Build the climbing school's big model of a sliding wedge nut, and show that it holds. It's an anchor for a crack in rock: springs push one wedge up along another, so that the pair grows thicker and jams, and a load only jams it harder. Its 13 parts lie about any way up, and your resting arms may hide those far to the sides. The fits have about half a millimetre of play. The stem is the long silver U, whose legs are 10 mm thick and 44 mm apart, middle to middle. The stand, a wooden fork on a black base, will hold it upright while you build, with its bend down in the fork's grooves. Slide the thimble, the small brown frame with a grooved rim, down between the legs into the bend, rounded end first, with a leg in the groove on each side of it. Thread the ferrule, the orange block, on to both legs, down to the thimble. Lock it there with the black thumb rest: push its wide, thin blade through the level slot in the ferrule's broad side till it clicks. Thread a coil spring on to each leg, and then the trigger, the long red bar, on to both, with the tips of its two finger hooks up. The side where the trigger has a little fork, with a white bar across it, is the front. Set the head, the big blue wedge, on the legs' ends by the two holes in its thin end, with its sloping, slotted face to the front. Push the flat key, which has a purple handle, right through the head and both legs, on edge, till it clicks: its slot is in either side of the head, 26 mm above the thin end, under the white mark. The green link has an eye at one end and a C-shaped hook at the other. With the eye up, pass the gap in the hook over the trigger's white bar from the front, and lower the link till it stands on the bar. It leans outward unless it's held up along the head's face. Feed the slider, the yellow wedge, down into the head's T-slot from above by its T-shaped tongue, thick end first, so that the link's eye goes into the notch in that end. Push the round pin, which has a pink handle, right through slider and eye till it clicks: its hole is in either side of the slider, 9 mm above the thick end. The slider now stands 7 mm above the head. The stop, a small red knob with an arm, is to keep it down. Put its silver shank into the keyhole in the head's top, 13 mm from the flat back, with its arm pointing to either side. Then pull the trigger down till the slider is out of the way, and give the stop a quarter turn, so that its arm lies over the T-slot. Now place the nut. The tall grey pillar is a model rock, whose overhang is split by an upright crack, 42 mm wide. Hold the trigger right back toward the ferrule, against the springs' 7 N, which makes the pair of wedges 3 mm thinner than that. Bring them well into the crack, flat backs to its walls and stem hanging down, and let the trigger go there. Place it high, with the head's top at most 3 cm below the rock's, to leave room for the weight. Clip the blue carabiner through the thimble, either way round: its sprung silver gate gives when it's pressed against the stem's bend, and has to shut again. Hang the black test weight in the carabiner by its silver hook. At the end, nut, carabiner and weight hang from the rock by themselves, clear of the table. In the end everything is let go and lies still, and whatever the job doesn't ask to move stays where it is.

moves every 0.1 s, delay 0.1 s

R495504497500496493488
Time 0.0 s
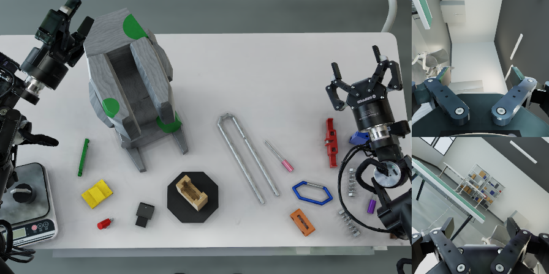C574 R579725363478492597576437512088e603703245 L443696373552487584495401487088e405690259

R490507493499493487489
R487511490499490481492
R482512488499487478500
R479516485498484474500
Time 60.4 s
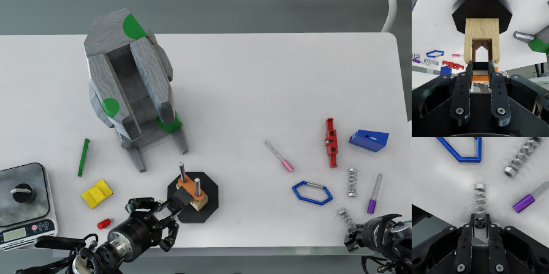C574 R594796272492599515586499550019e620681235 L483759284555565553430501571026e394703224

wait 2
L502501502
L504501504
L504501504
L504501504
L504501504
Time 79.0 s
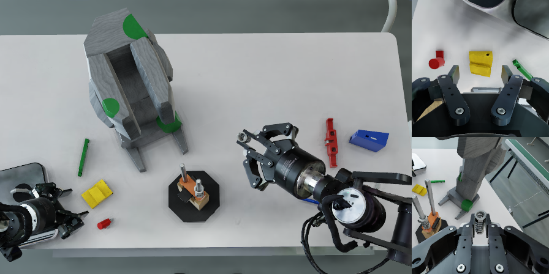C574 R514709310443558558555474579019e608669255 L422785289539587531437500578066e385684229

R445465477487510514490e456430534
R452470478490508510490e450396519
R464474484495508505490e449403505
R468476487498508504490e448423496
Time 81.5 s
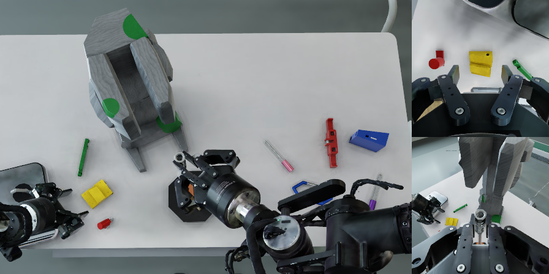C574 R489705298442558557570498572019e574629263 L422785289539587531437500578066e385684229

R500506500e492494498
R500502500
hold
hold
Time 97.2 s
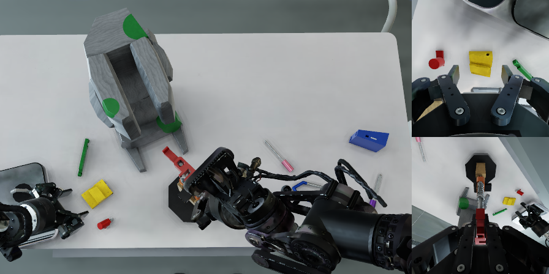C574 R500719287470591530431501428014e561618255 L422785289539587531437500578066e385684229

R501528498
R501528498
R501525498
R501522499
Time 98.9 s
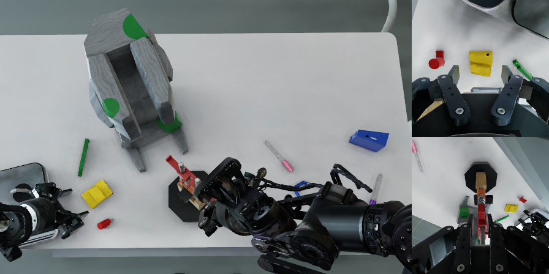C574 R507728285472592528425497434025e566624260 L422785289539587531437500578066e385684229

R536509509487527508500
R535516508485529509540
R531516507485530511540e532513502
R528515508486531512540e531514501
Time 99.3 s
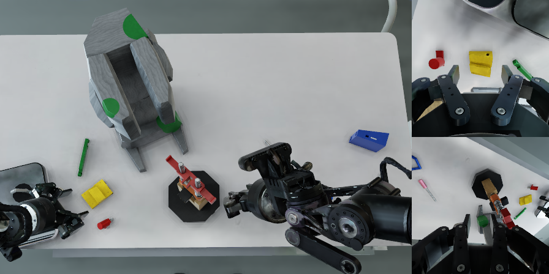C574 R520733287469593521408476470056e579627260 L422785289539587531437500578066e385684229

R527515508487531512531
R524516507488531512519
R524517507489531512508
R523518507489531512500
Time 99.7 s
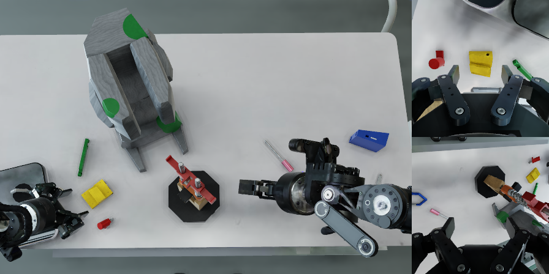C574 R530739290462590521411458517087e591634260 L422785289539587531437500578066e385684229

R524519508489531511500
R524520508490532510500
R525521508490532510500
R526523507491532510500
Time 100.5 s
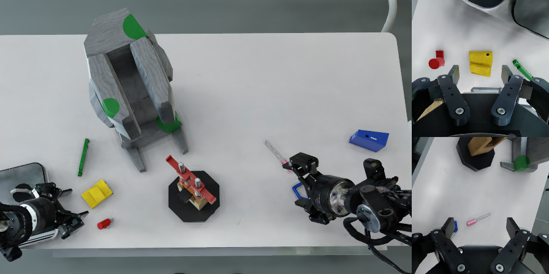C574 R549755297460585536478453586087e607651256 L422785289539587531437500578066e385684229

R526525508492532508500
R525524509493533509500
R525523510494533509500
R524522511495532509500
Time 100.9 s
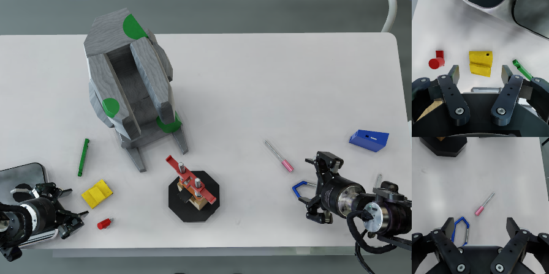C574 R559764301468584544526463589087e611660254 L422785289539587531437500578066e385684229

R523519514496532510500
R523517515497532510500
R524516517498533510500
R524514518499533510500
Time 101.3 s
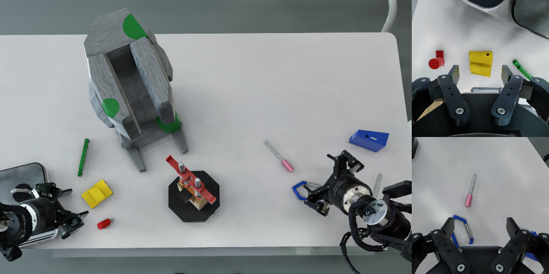C574 R568771308479582554569473567087e612668252 L422785289539587531437500578066e385684229

R526513518500532510500
R529511517501532510500
R531510517502533509500
R533510514502532509500
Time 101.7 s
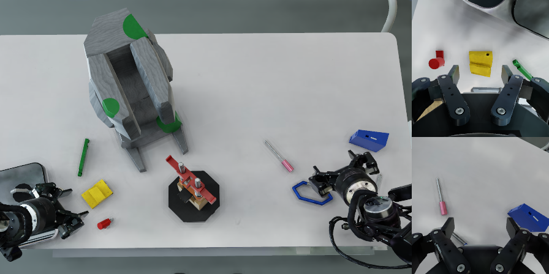C574 R582775316498578562597486521087e612676251 L422785289539587531437500578066e385684229

R534510511502531508500
R535509507502530507500
R532508504502528506500
R530508501501524505500
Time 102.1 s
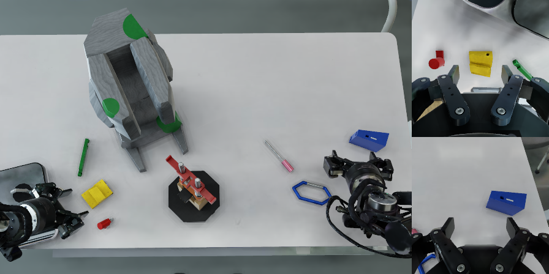C574 R595778319516577562598496479087e612682250 L422785289539587531437500578066e385684229

R528508499501521504500
R520513505501513502500e491507508
R512519511500506500500e486510512
R504510511
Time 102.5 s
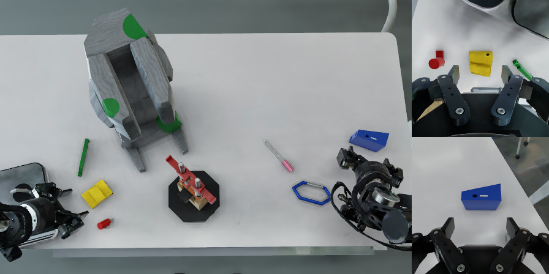C574 R603783321524577559593499464087e610684251 L422785289539587531437500578066e385684229

R500503504
hold
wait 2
R502507503
R504513508
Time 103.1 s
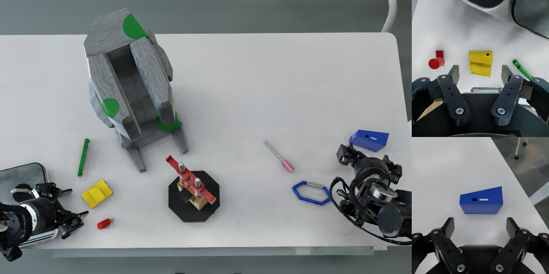C574 R603785322524577559593499464087e607687253 L422785289539587531437500578066e385684229

R505516509
R504516509
R504514508
R503512508
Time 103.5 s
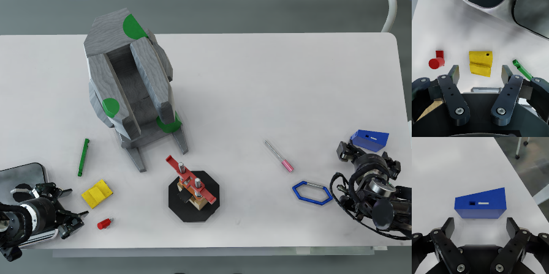C574 R605791326524577559593499464087e604691254 L422785289539587531437500578066e385684229

R502509507
R501507505
R501504503500501501460
R501503501500501501460
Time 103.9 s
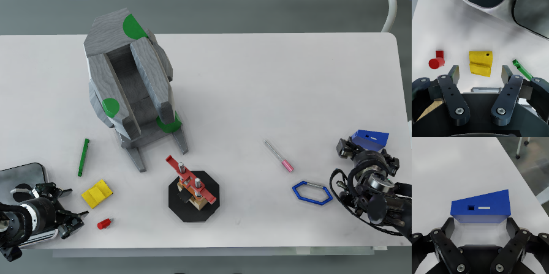C574 R606794329524577559593499463076e601694255 L422785289539587531437500578066e385684229

R501501500500500500460
R500501499500500500460
R500501499500500500460
hold
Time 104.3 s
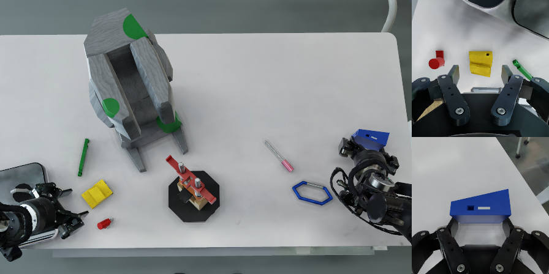C574 R606794329524577559593499463076e602693255 L422785289539587531437500578066e385684229

R500488499
R500475499
R488467505503490498490
R475468509506481497490
R462468506508474497490
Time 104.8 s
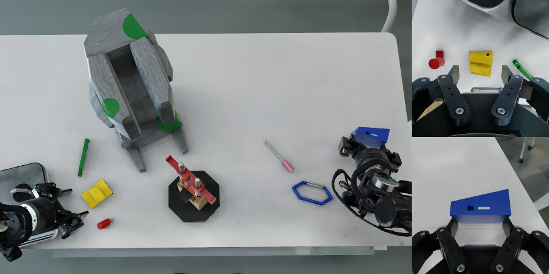C574 R600784329517575564597498476076e606687254 L422785289539587531437500578066e385684229

R458464505511470496490
R455461501513469495490
R455458499514470495490
R454455497515470494490
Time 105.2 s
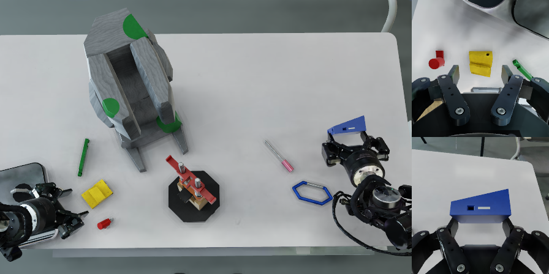C574 R581769330490562578598491520076e610678253 L422785289539587531437500578066e385684229

R455453497516471494490
R456452495518472493490
R457451493519473492490
R458453492520474492490
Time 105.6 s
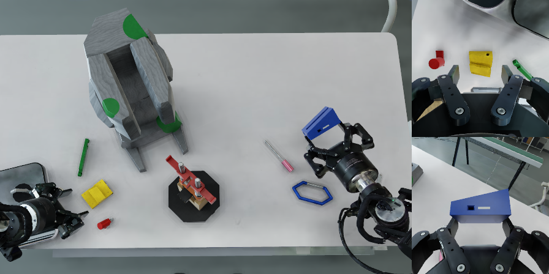C574 R560748327458543580576468556076e613670252 L422785289539587531437500578066e385684229

R458452492522475492490
R459455490522476492490
R459456488523476492490
R459458488524477492490
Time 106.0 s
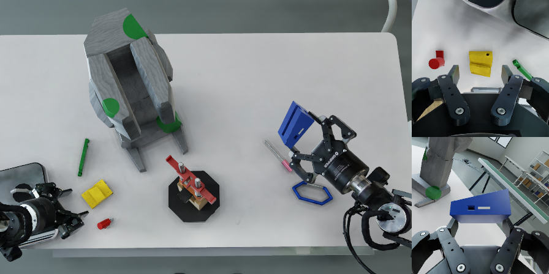C574 R544733323437527573551443565076e613666252 L422785289539587531437500578066e385684229

R458460487524478492490
R455463485525478493490e499501501
R454463484526478494490e498505502
R455468482525479494490
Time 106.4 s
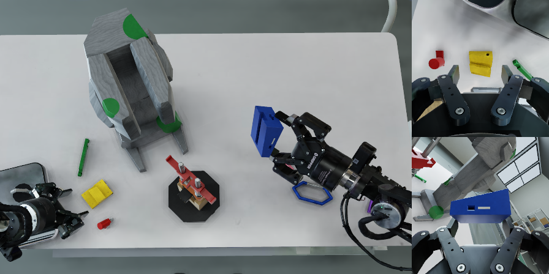C574 R526718317418512556523417551076e611665254 L422785289539587531437500578066e385684229

R453470480525478495490
R451470479525478496490
R452473478523479497490e488510512
R456477477520482499490e489514509
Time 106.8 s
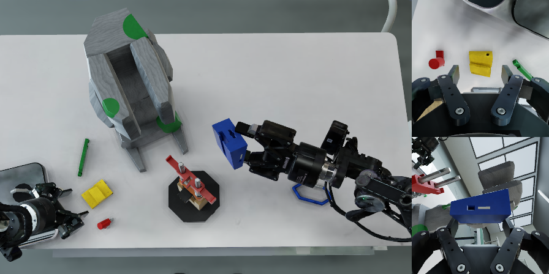C574 R506707308405505530503403523076e606667259 L422785289539587531437500578066e385684229

R461482478517484500490
R466487478514485500490
R469486480512487500490
R480498486507492500490e492516504
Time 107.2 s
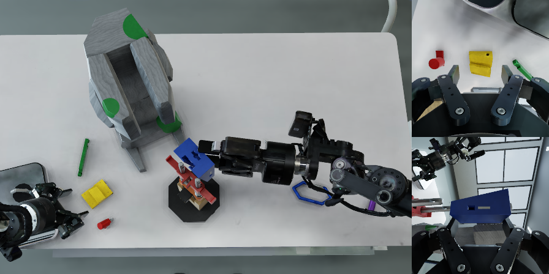C574 R492702299401502510499400503076e602671263 L422785289539587531437500578066e385684229

R488507492504495501490e496524500
R497509498
R498503499
R499498499
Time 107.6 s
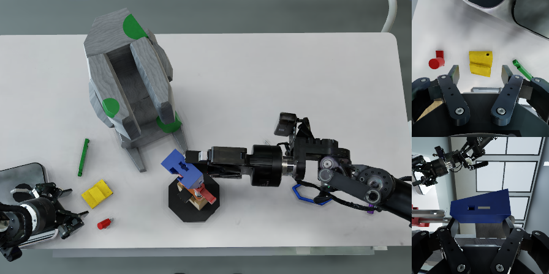C574 R489704297400501506499400500076e600675264 L422785289539587531437500578066e385684229

R500498499
R500498500
R500498500
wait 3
R501500501
R502502502
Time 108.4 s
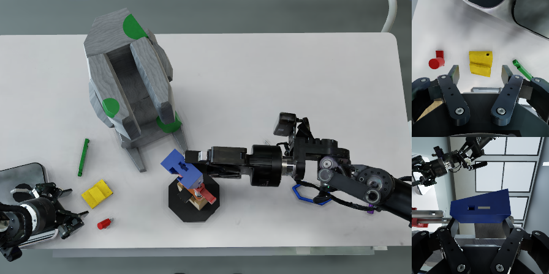C574 R489704297400500506500400500076e600676264 L422785289539587531437500578066e385684229

R502503503500501499490
R502504502e504511495
R501506501e504515494
R501509501
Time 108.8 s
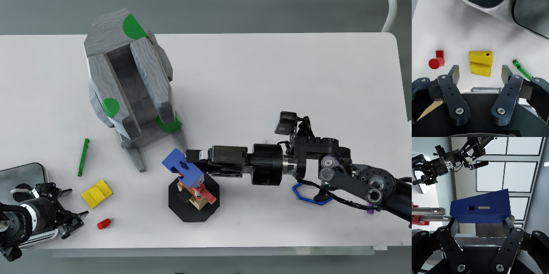C574 R490705298400501507499400499076e600678263 L422785289539587531437500578066e385684229

R500511500
R500509500
R500510499
R500511499e500515495
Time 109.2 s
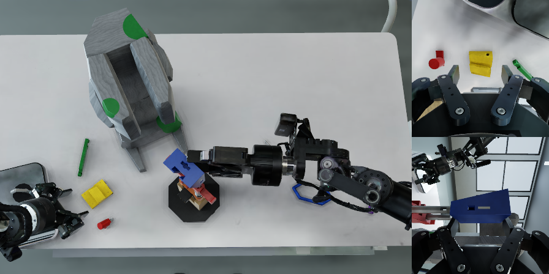C574 R490708298400501507499400499076e600682262 L422785289539587531437500578066e385684229

R500511499e501517494
R500513499
R500512499
R500510500
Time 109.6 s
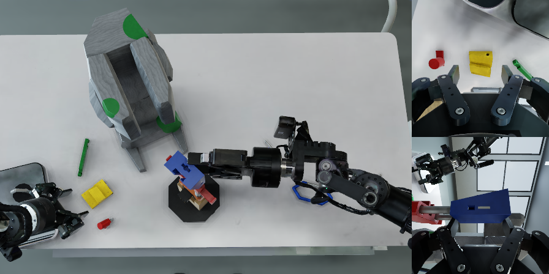C574 R490712298400501507499400499076e600686261 L422785289539587531437500578066e385684229

R500510499
R500510499e499514494
R500507499e500514493
R500509499
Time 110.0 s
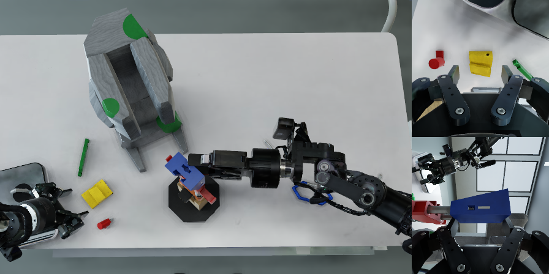C574 R490714298400501507499400499076e599689260 L422785289539587531437500578066e385684229

R500510499
R499507499
R500504499
R500502499e500505497
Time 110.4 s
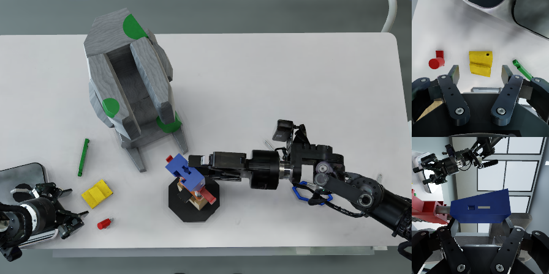C574 R490717298400501507499400499076e598691259 L422785289539587531437500578066e385684229

R500502499e501505497
R500502499
R500502499
hold
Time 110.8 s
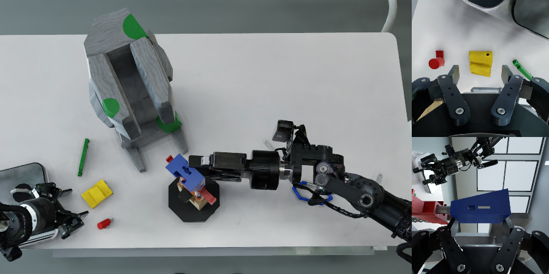C574 R490717298400501507499400499076e598692258 L422785289539587531437500578066e385684229

hold
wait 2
R500501500499500500514
R500501500499500500512
R500501500500501500511
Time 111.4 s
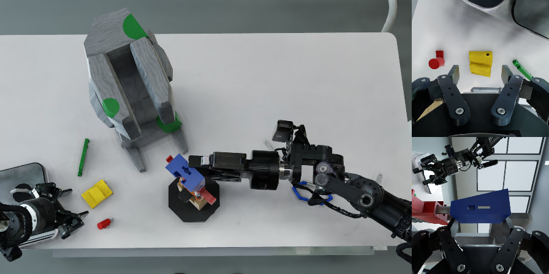C574 R490717298400501507499400500085e598692258 L422785289539587531437500578066e385684229

hold
hold
hold
hold
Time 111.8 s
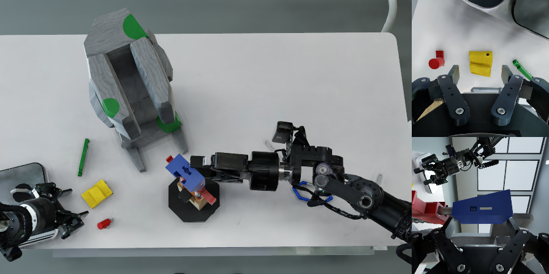C574 R490717298400501507499400500087e600692257 L422785289539587531437500578066e385684229

R513499500
R525499499
R536508502502503497500
R540514504504505495500
R544528506508509490500e525499473
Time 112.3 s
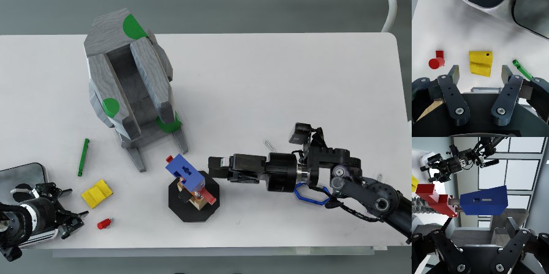C574 R505721298401506512493400495087e607690251 L422785289539587531437500578066e385684229

R545539506511513485500e525500469
R546545503511514483460
R546545500512513482460
R546546496513513480461
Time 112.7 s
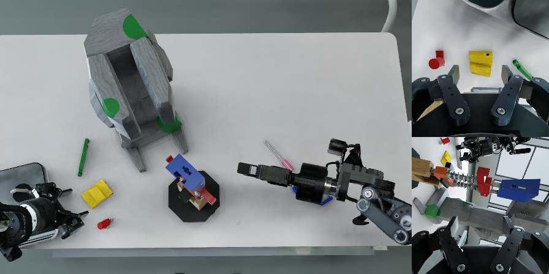C574 R521736300408523531471406482056e615688241 L422785289539587531437500578066e385684229

R546546492513513479481
R547545490513513478492
R548544489513513477500
R549541489513515476500
